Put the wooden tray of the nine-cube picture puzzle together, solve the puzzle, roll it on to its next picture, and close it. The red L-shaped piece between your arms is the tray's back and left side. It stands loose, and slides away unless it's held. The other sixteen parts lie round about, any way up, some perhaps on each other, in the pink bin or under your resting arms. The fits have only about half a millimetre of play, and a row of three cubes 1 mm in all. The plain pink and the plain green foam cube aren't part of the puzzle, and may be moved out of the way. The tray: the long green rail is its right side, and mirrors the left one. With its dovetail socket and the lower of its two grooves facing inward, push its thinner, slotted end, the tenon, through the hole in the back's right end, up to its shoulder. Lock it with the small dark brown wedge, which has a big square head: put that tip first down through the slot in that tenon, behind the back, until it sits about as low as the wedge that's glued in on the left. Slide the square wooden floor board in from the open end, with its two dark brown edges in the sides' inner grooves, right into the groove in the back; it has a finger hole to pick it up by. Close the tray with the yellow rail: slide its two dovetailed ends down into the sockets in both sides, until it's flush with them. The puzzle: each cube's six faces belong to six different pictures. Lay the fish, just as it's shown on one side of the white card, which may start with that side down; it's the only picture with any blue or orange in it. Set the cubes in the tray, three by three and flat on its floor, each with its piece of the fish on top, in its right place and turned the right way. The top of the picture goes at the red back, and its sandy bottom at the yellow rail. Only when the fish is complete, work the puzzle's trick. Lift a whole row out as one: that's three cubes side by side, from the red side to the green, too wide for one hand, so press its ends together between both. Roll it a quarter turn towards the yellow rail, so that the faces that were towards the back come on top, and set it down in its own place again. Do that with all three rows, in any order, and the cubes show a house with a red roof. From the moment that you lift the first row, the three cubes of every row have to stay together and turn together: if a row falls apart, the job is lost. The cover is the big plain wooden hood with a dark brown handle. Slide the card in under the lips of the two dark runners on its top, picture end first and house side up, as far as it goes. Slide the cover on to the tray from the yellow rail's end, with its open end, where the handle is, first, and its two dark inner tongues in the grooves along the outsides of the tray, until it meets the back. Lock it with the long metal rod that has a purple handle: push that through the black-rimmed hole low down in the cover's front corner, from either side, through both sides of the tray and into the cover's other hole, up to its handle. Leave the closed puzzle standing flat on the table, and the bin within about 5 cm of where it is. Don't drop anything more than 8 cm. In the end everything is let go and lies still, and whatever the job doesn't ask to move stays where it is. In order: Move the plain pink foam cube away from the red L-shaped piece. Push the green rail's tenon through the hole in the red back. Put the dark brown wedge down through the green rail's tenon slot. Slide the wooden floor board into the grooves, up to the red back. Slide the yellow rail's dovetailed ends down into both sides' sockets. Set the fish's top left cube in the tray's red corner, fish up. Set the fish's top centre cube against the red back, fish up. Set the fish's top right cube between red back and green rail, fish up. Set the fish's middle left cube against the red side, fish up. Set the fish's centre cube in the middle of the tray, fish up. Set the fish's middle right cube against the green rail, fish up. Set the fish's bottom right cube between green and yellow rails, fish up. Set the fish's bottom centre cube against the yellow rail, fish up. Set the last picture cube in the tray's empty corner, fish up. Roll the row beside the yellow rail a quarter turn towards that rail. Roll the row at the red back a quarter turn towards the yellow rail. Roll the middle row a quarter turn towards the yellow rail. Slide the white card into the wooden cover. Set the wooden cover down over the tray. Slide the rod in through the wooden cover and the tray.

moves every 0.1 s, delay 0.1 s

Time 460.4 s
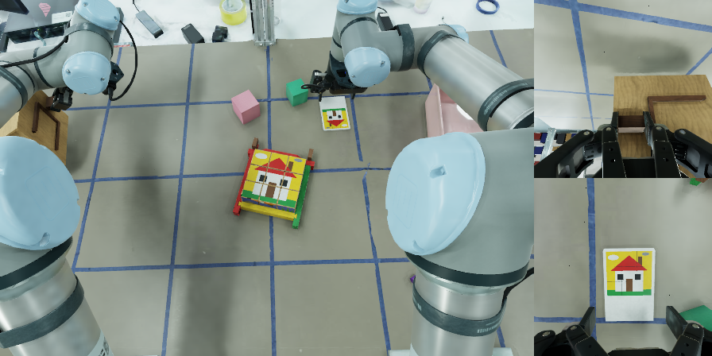C566 R541693393500600500400500496087 L360663377430570485520499402033

L535427481
L537426480
L538426479
L538426479
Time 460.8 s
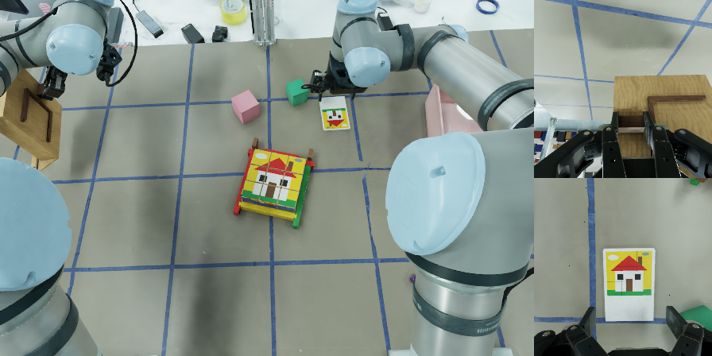C566 R541693393500600500400500496087 L367648373430570485520499402033

L530444484
L521461489
L512477494
L506488497
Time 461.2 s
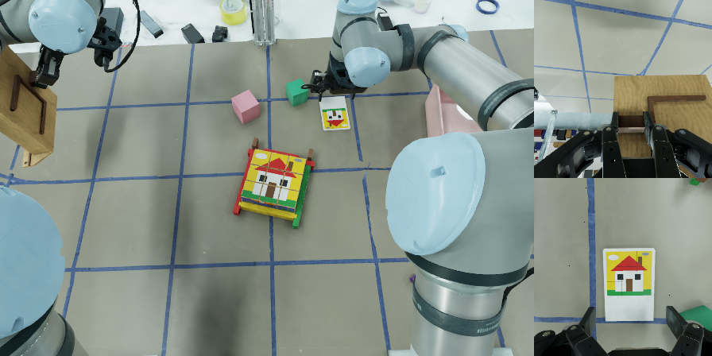C566 R541693393500600500400500496087 L373635369430570485520499402033

L503494499
L502497500
L502498501
L502498501
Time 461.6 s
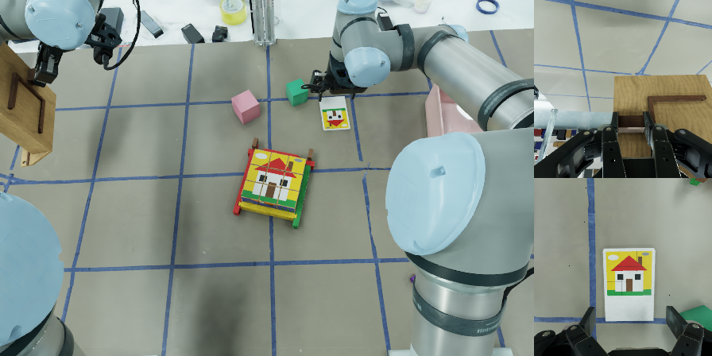C566 R541693393500600500400500496087 L374634369430570485520499402033

L501499501
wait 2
L505500498501500498490
L516502491500501493490
L532506481500502486490
L553510469499503478490
L573512457499505470490
L591511447499507463490
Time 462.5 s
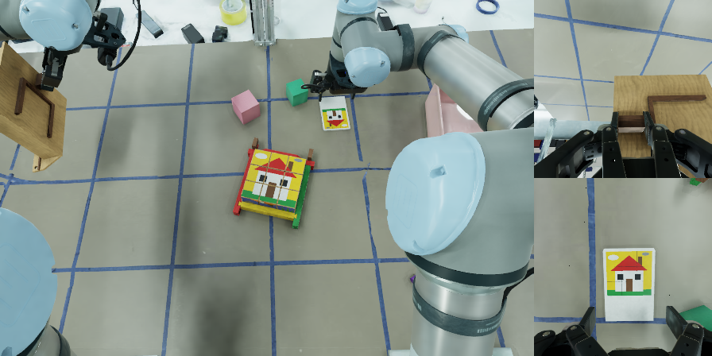C566 R541693393500600500400500496087 L383635364440579487518497402033

L605508440499508458490
L613504436500509456490
L614499436500510457490
L608494440501509460490
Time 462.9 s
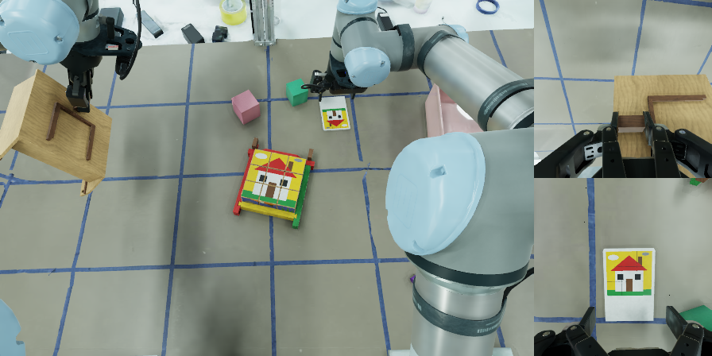C566 R541693393500600500400500496087 L411637348474596489508491401033

L593492447501508466490
L571492460501506474490
L547494473501504483490
L528496484500503490490
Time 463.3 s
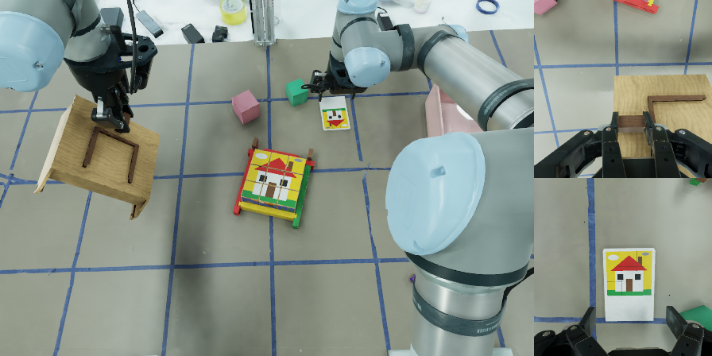C566 R541693393500600500400500496087 L428635338495599491501491400033

L514498491500502495490
L507500496
L503501498
L502501499
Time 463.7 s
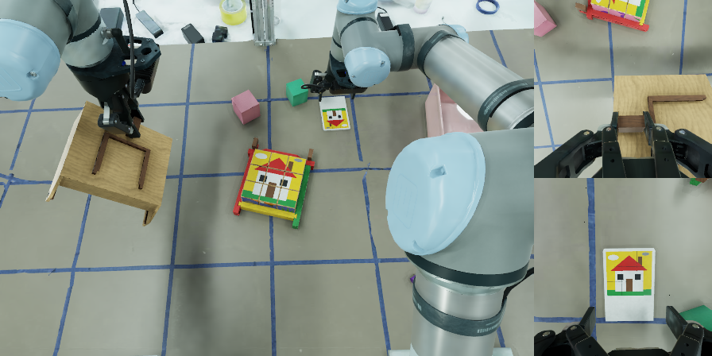C566 R541693393500600500400500496087 L432635336499600491499491400033

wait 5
L505504498500500498490
L519516494500501493490
L540531487499503486490
L563547478499506478490
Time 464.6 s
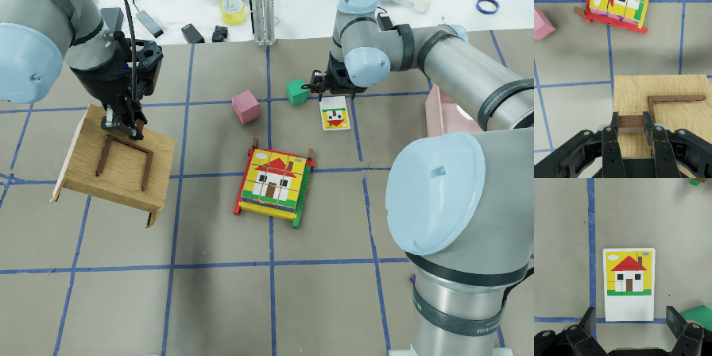C566 R541693393500600500400500496087 L436639334505599491497491400033

L585559466499508470490
L602565455499509463490
L583551461499507470490
L587547453500507467490
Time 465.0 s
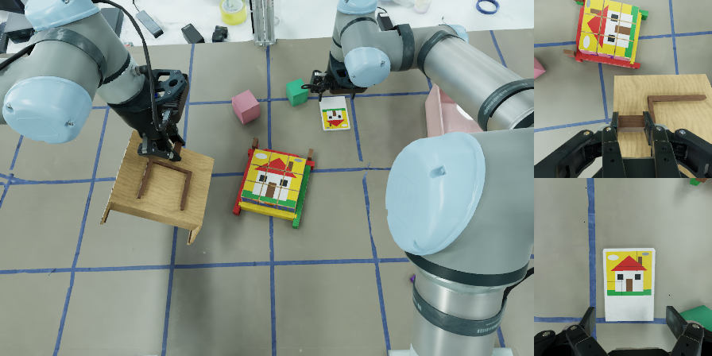C566 R541693393500600500400500496087 L455652327527596489489491401033

L588541447500507465490
L590536439500507463490
L586530436500506463490
L574521441501505467490
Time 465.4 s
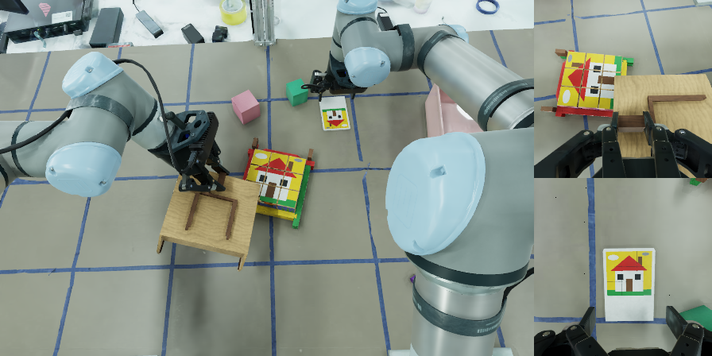C566 R541693393500600500400500496087 L476662314552584486481495402033

L555513453501503475490
L535506469501502484490
L520503482500501491490
L510501491500501495490
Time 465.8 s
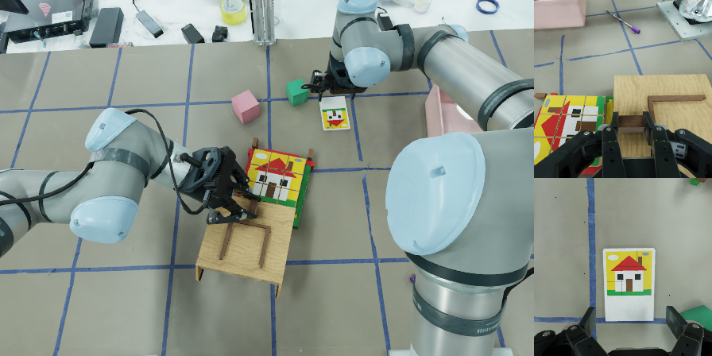C566 R541693393500600500400500496087 L489665303568572485478500402033

L504500496
L502500498
hold
hold
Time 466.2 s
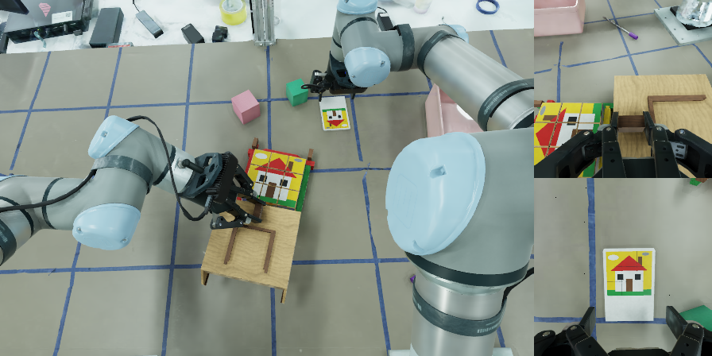C566 R541693393500600500400500496087 L490665302569571484478500403033

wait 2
L501511502
L502534503
L504556503501499501490
L505562502
L504549501
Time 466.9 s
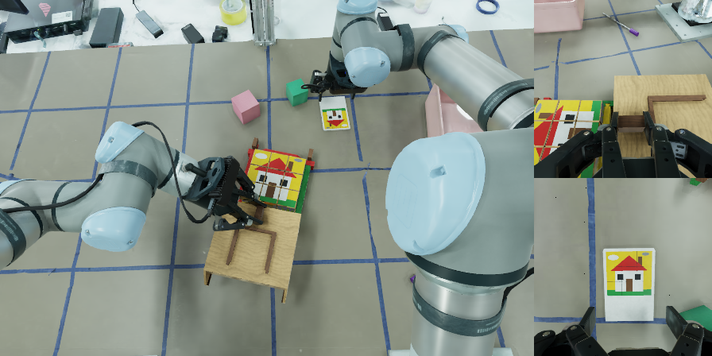C566 R541693393500600500400500496087 L491675303569571485478500402033

L502533500
L501518499
L500509500
L500505500
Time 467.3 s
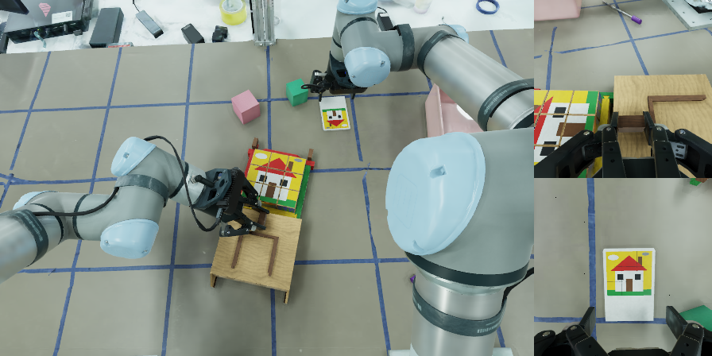C566 R541693393500600500400500496087 L491681302568571485478501402033

L500503500
hold
hold
hold
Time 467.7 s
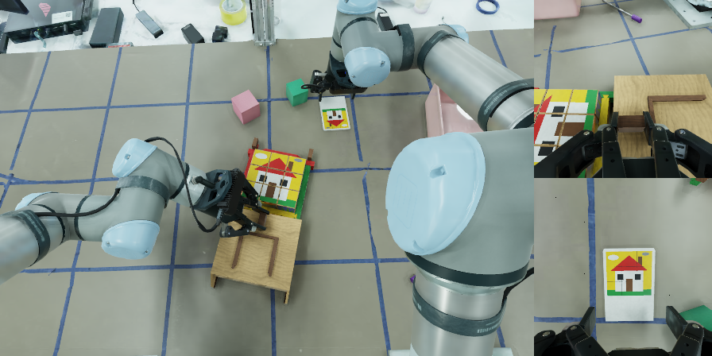C566 R541693393500600500400500496087 L491682302568572485479501402033

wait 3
L500501500
hold
L500501500
L500502500
hold
hold
L500502500
hold
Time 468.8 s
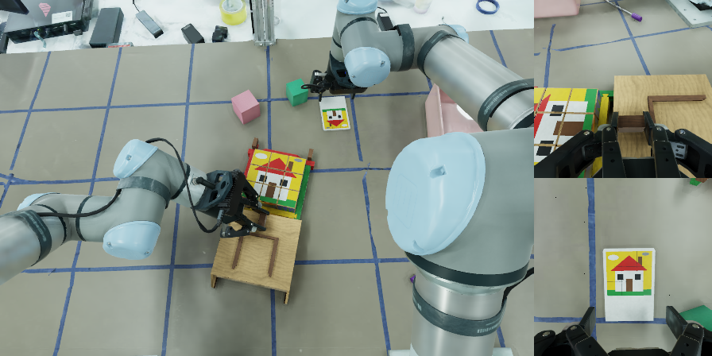C566 R541693393500600500400500496087 L491682302568572485479501402033

L500502500
hold
L500502500
hold
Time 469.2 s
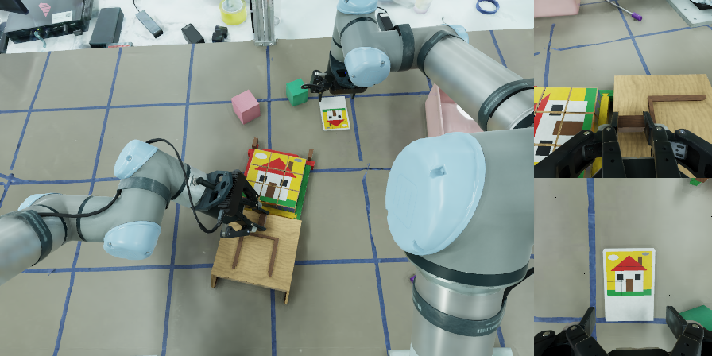C566 R541693393500600500400500496087 L491683303568572486479501402033

L500502500
L500500500
hold
L500499500
L499498499
L499497499
L499497499
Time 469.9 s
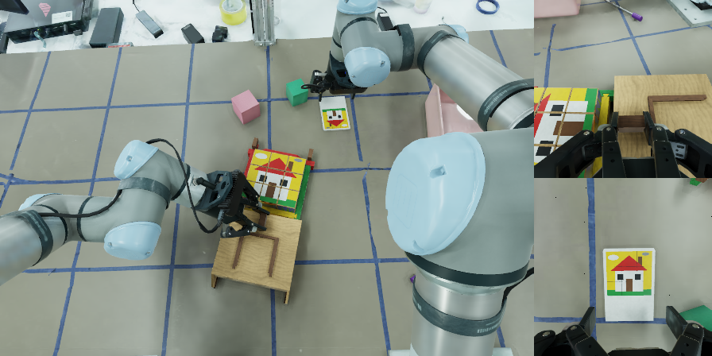C566 R541693393500600500400500496087 L491683302568572485479501402033

L499497500
L500497501
L500498501
L500498501
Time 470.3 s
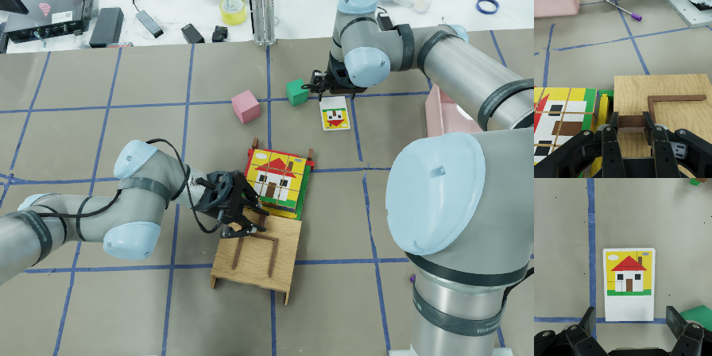C566 R541693393500600500400500496087 L491682302568572485479500402033

L500498501
L500498501
L500498501
L500498501
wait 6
L500501500
L500503500
L500503500
L500503500
L500503500
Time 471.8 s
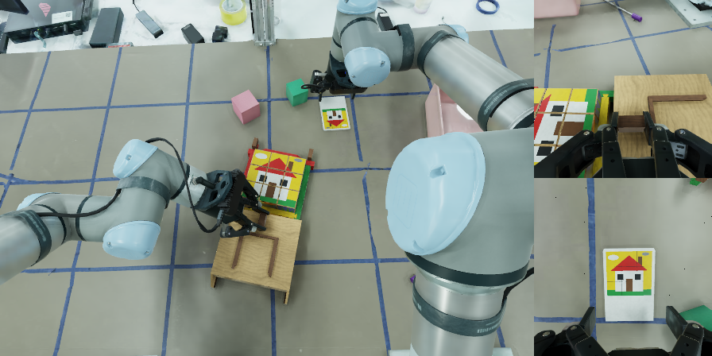C566 R541693393500600500400500496087 L491682303568572485478501402033

L500502500
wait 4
R500510500
R500530499
R500540499
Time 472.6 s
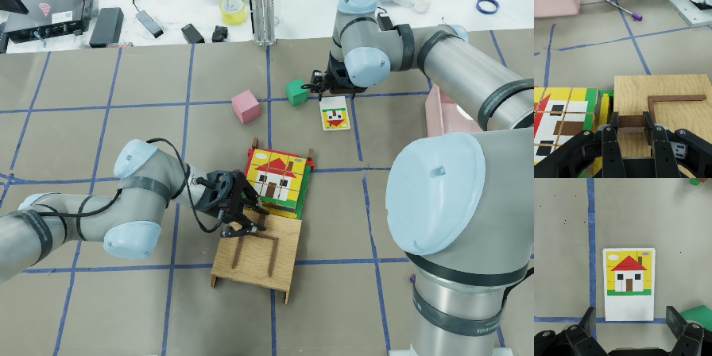C566 R540694393500600501400500496087 L491683303568572485478501402033

R500536498
R500526499
R500515499
R500508499
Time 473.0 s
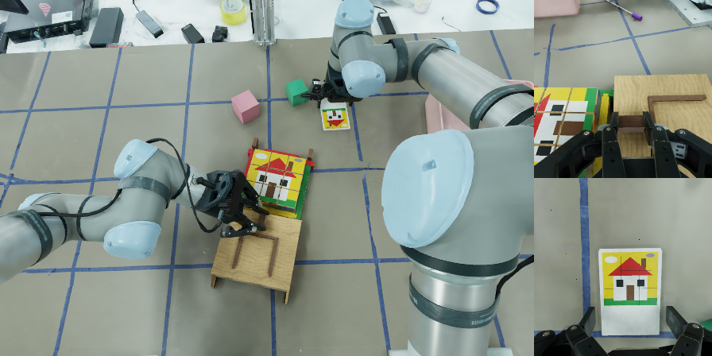C566 R540701393500600501400500496087 L491683303568572485479501402033

R500505499
R500503499
R500502499
hold
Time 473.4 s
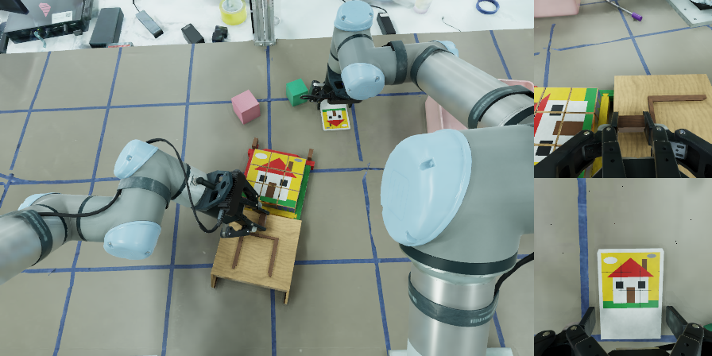C566 R540703393500600501400500496087 L491683303568572485479501402033

hold
R500502500
R500502500
R500502500
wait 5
R500500500500500500460
R500500500500500500460
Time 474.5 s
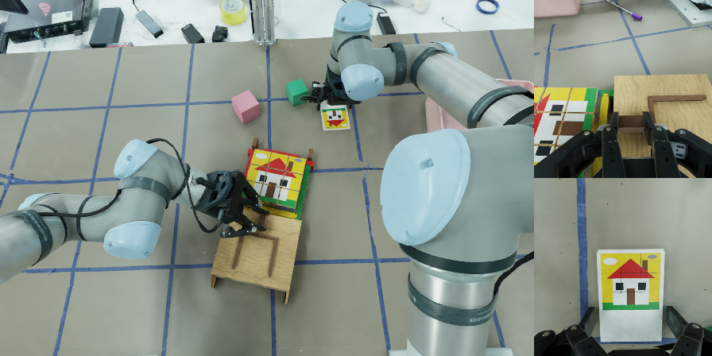C566 R540703393500600500400500496087 L491683303568572485479501402033

R500500500500500500460
hold
R500500500500500500460
R500500500500500500460
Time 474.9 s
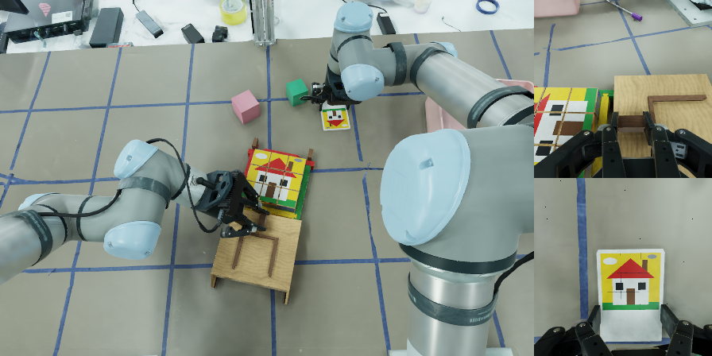C566 R540703393500600500400500496075 L491683303568572485479501402033

R500500500500500500460
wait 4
R500490500
R500480500
R498460495
R496440492
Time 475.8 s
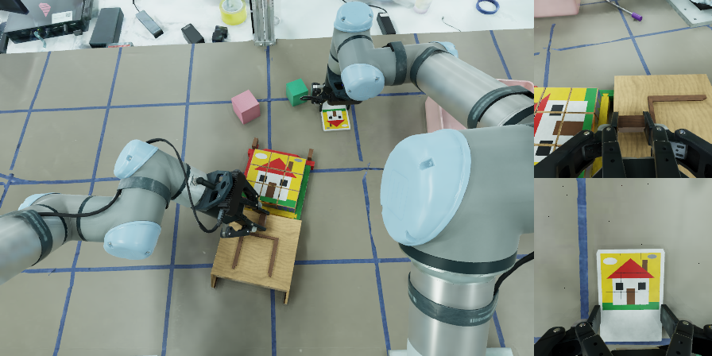C566 R540700392500600500400500496075 L491683303568572485479501402033

R491426481
R486418472
R488435475
R486434469
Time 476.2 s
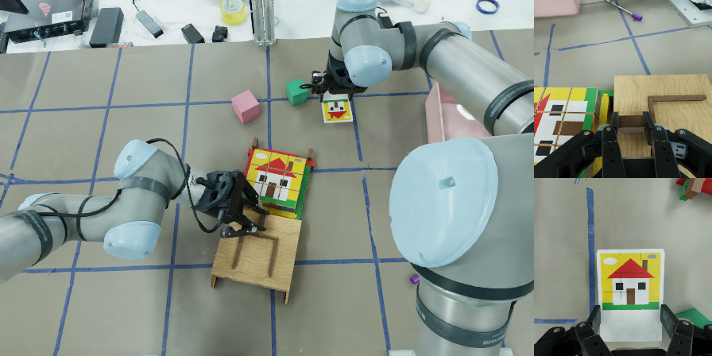C566 R538684388500600500400500496075 L491683303568572485479501402033

R484431465
R482424460
R485439467
R485436465
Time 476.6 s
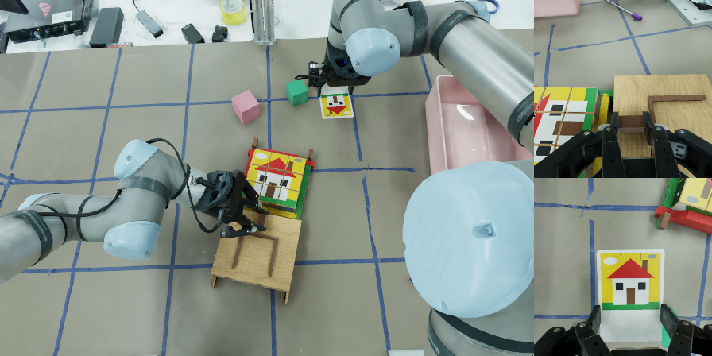C566 R535668380500600500400500496075 L491683303568572485479501402033

R489453475500524501490
R492467482500547501490
R495479489500569501490
R497488494500583501490
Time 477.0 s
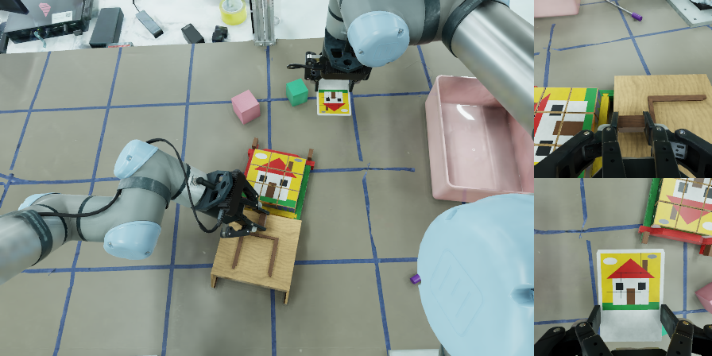C566 R532659374500600500402500519075 L491683303568572485479501402033

R498493497500591500490
R499495498500595500490
R499496499500598500490
R500496500500601500490
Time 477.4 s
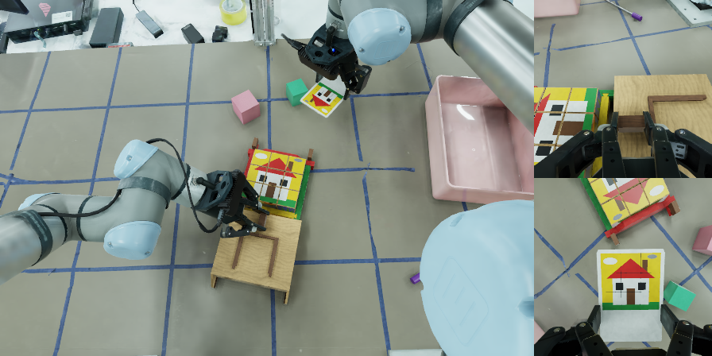C566 R532658374500600500444500583075 L491683303568572485479501402033

R500497500500604500490
R500497500500607500490
R500498500500610500490
R500498500500613500490
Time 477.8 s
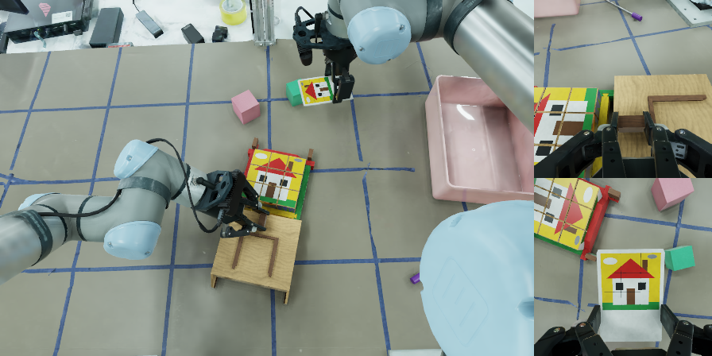C566 R532657374500600500503500600075 L491683303568572485479501402033

R500498500500616500490
R500498500500619501490
R500499500500599500490
R500499500500579500490
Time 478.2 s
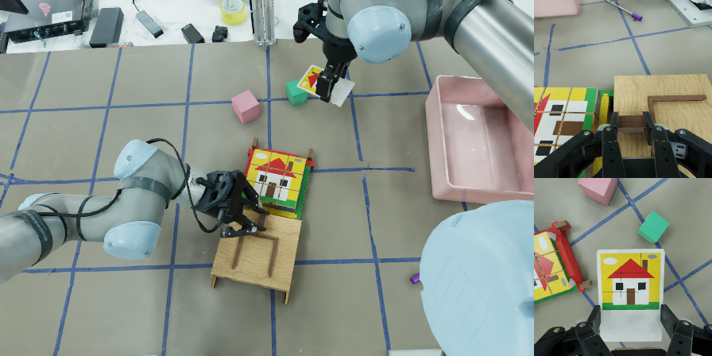C566 R532657374500600500568500574075 L491683303568572485479501402033

R500499500500558500490
R500499500500538500490
R500499501501521500490
R500499501501510500490
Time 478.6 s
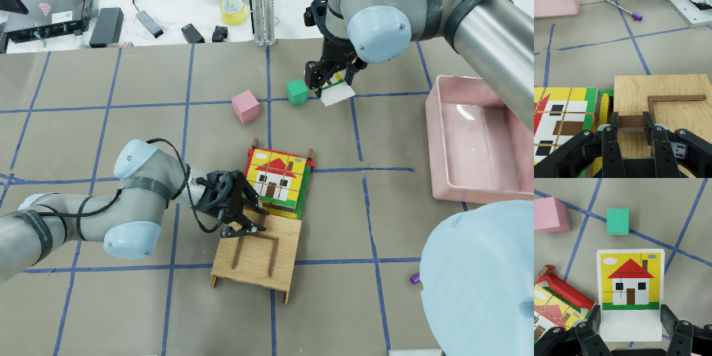C566 R532657374500600500594500535075 L491683303568572485479501402033

R500498501501505500490
hold
hold
R500498500
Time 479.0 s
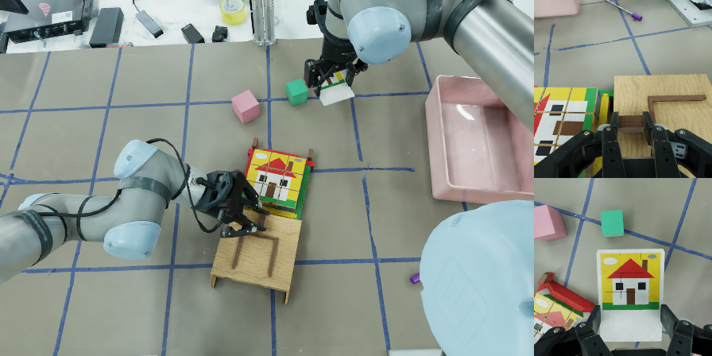C566 R532657374500600500595500531075 L491683303568572485479501402033

R500498500
R501496496
R504491485500501500490
R509484467500503500490
R515477446500505500490
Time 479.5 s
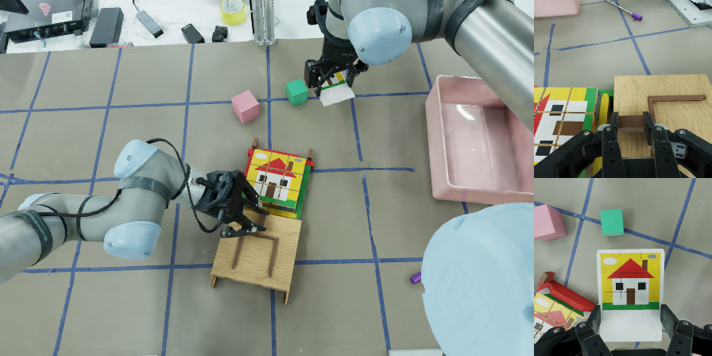C566 R533656371500600500595500530075 L491683303568572485479501402033

R521472423500507500490
R525471402500509500490
R528475383500510500490
R530482369500512500490
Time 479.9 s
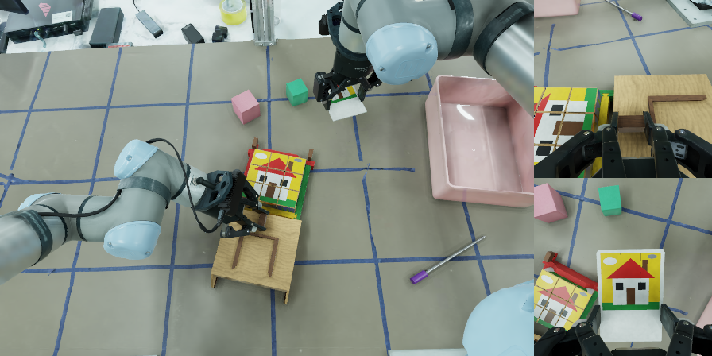C566 R538649349500600500597500524075 L491683303568572485479501402033

R523489396500509500490
R523498391500509500490
R521507388500510500490
R521515381500510500490
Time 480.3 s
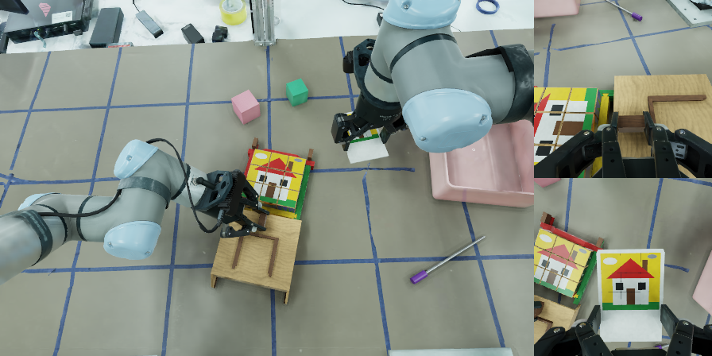C566 R543647325500600500599500517075 L491683303568572485479501402033

R520522381501510500490
R518527390501509501490
R514528407501508501490
R510524431500506501490
